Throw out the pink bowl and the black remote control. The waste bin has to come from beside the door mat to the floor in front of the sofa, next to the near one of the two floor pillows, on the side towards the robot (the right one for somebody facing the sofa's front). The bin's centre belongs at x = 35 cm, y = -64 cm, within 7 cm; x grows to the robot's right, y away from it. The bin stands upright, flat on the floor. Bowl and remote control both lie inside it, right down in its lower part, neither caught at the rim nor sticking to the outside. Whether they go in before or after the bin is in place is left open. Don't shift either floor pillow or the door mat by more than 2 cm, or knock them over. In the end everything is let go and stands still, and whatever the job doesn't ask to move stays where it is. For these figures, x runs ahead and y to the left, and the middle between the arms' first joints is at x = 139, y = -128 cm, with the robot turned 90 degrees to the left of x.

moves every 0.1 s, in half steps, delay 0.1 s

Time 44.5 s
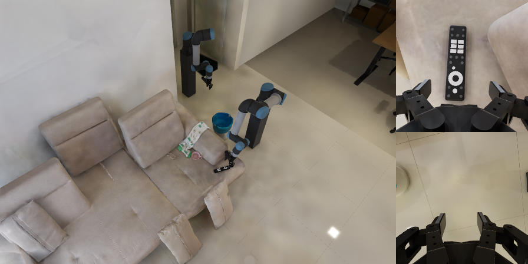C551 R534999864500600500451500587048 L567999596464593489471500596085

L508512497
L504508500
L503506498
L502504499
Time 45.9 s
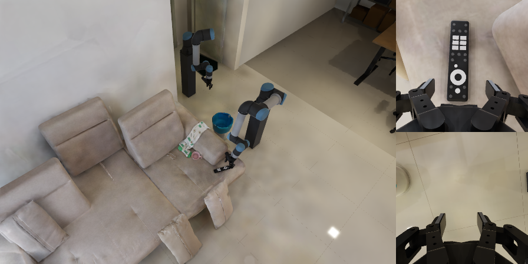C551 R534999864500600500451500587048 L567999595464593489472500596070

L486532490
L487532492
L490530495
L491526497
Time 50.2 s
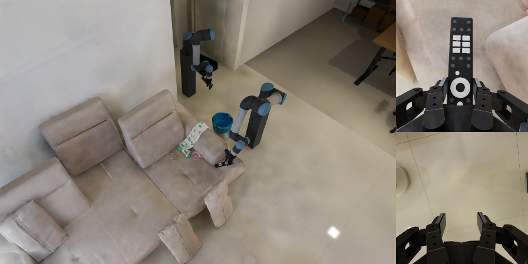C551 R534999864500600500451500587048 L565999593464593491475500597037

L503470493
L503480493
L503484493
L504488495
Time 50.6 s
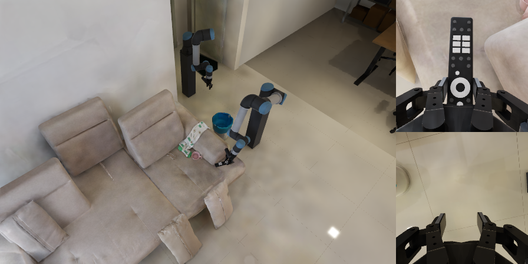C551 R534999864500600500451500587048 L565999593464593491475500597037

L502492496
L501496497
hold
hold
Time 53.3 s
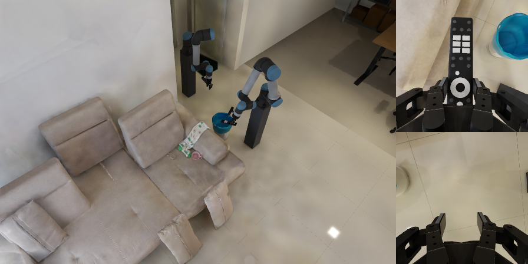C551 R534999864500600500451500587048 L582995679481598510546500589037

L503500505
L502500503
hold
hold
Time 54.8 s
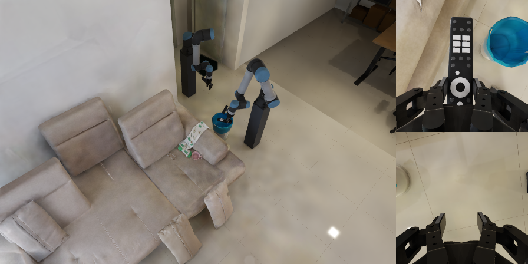C551 R534999864500600500451500587048 L573999698490599512544494589037

L466628679497492481490
L485636691494490480490
L503652710490490478490
L509624668491492482490
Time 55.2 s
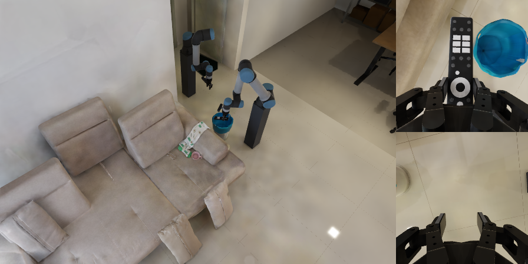C551 R534999864500600500451500587048 L568999720498599511540490591037

L527630671489490483490
L545634666487490484490
L564640668485490484490
L578642661481490486490
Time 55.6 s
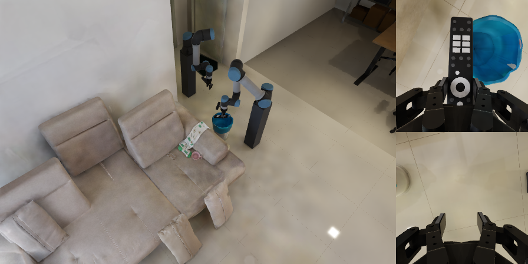C551 R534999864500600500451500587048 L570999742505600507536491593037

L587634642481492489490
L586618618483492492490
L576598589485494495490
L559572562489496498490
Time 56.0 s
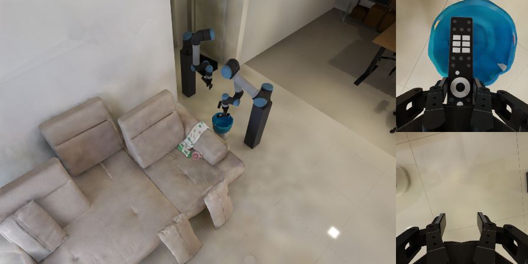C551 R534999864500600500451500587048 L580999760511599500533496594037

L538548537492496498490
L522528519
L511516510
L505510504
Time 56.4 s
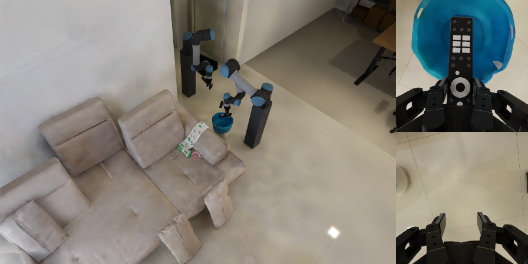C551 R534999864500600500451500587048 L585999766512599497531500595037

L501506502
L500506500
L500504500
hold
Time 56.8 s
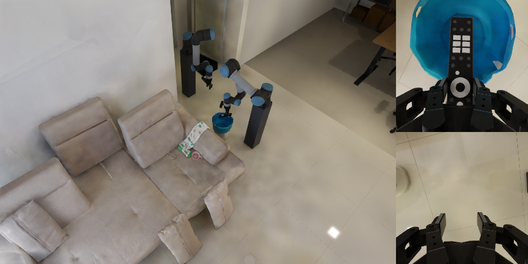C551 R534999864500600500451500587048 L586999766512599496531500595037

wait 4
L497510502
L485544510
L471594521
L457654530
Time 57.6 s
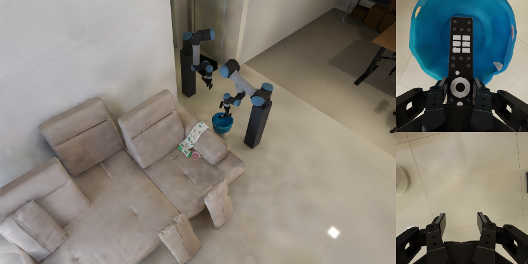C551 R534999864500600500451500587048 L585999767512599496531500595037

L452712533
L455762529
L468716521
L480736510
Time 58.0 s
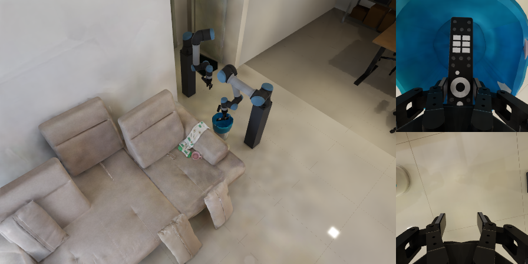C551 R534999864500600500451500587048 L580999771511599496531500595037

L494746499
L507760488
L510706486
L521694477
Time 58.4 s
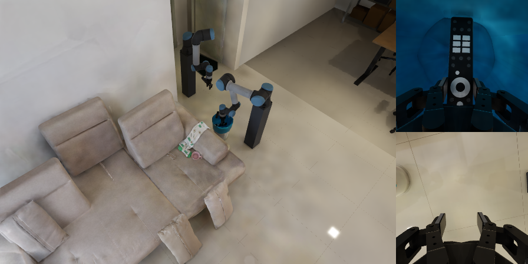C551 R534999864500600500451500587048 L578999772511599496531500595037

L524666475
L524634475
L519594481
L513558487
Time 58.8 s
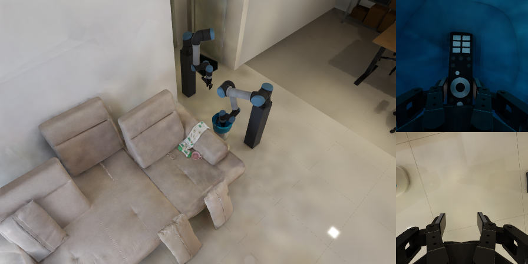C551 R534999864500600500451500587048 L580999770511599496531500595037

L508530490
L503514493
L502506496
hold
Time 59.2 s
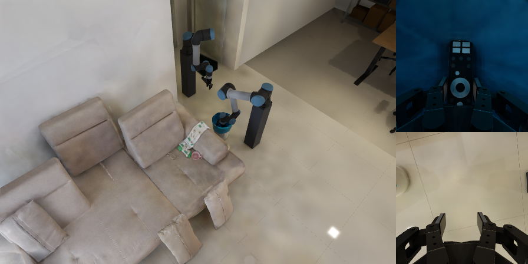C551 R534999864500600500451500587048 L581999769512599496531500595037

L500496500
L500494500
L498494501
L498494501
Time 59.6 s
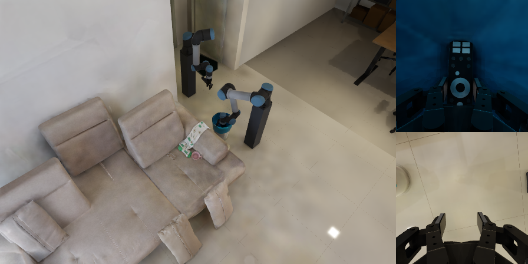C551 R534999864500600500451500587048 L582999768512599496531500595037

L497494502
L495496503
L495496503
L495498503
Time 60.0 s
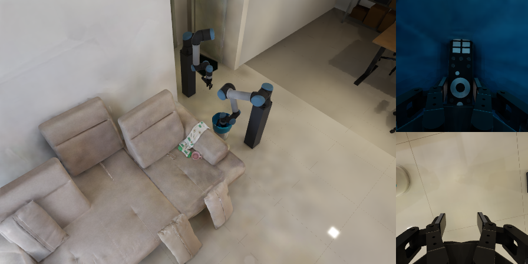C551 R534999864500600500451500587048 L582999768512599496531500595037

hold
hold
hold
hold
L500502500500500500517
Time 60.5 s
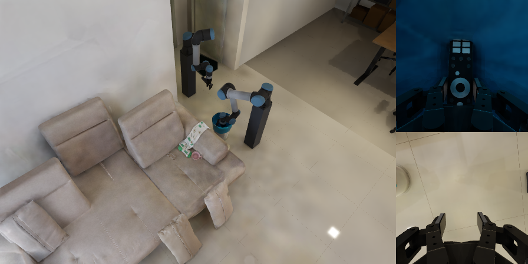C551 R534999864500600500451500587048 L581999768512599496531500595037

L500502500500500500517
L500502500500500500517
L502502499500500500517
L502500499500500500516
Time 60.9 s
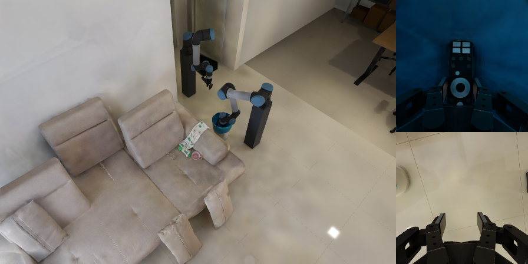C551 R534999864500600500451500587048 L581999768512599496531500595044

hold
L503500498
L503500498
L503502498
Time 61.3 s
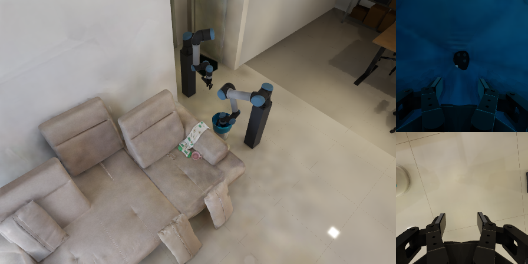C551 R534999864500600500451500587048 L581999768512599496531500595053

L503502498
L503502498
L503500498
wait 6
L499490503
L494464506
L490422511
L486372516
L486322519
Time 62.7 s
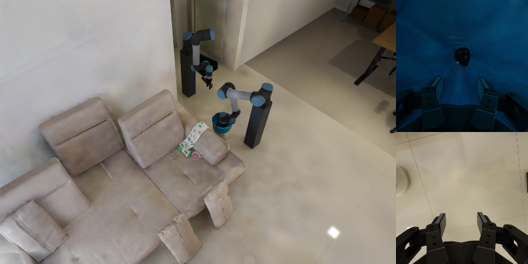C551 R534999864500600500451500587048 L582999768512599496531500595053

L494282516
L504252509
L516238502
L516296499
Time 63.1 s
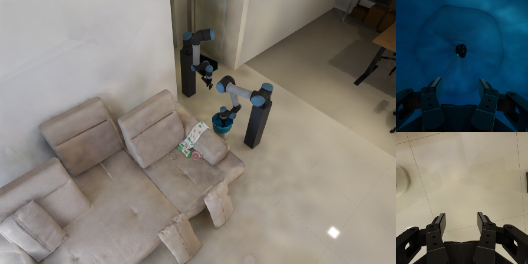C551 R534999864500600500451500587048 L581999769512599496531501595053

L523302492
L529318486
L531332485
L526362485
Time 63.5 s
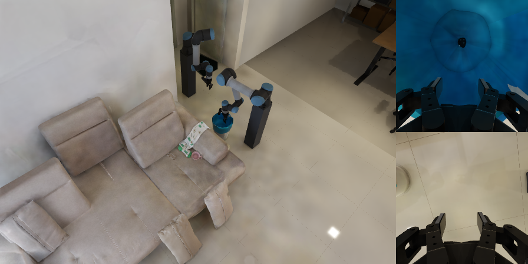C551 R534999864500600500451500587048 L585999767512599495531501595053

L518404491
L509442496
L503468501
L499484506
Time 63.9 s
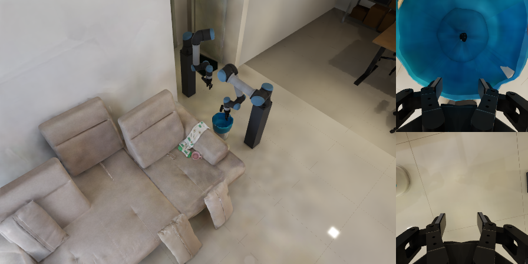C551 R534999864500600500451500587048 L587999766512599495531501595053

L497490507
L497494507
L496496505
L496498505
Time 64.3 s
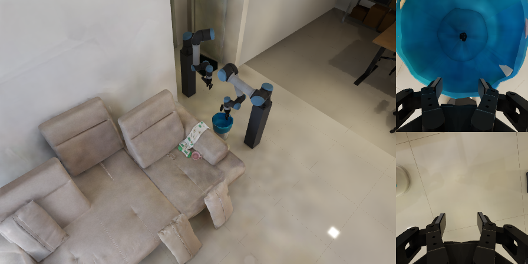C551 R534999864500600500451500587048 L587999766512599496531500595053

hold
hold
hold
hold
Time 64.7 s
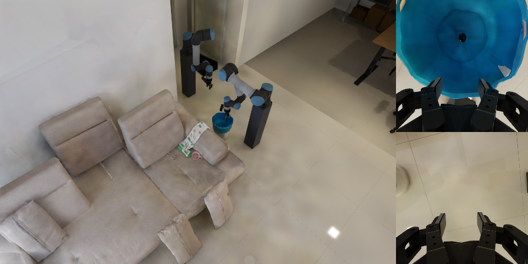C551 R534999864500600500451500587048 L587999767512599496531500595053

hold
L492496495
L469480485501498502500
L433454467504494502500
L393422438505488504500
L357386400506484506500
L332350354504480507500
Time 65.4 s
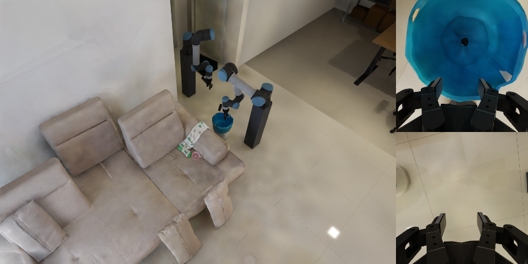C551 R534999864500600500451500587048 L580999764511599498529499596053

L364372371503484505500
L364346331503482508500
L404384367502486506500
L404352322502482506500
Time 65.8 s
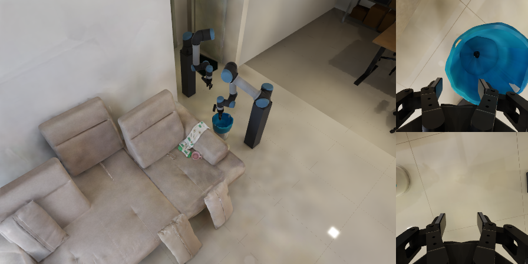C551 R534999864500600500451500587048 L562999748508600500522498598053

L415320276501480509500
L437348310500484507500
L455320272500482507500
L475366328499486506500
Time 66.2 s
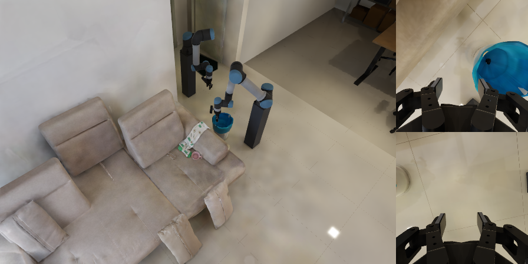C551 R534999864500600500451500587048 L551999726505600501515498599053

L494344299499484506500
L515330283497484507500
L519362323499486506500
L535360322497486507500
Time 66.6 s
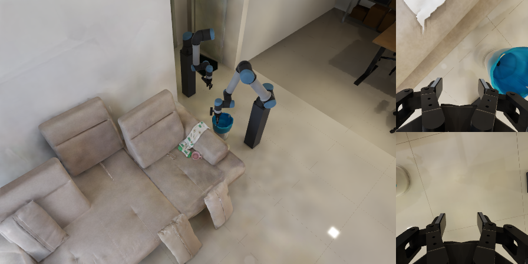C551 R534999864500600500451500587048 L549999703503600501508498600053

L544374343498488504500
L542396370498490504500
L533426407498494501500
L522454443
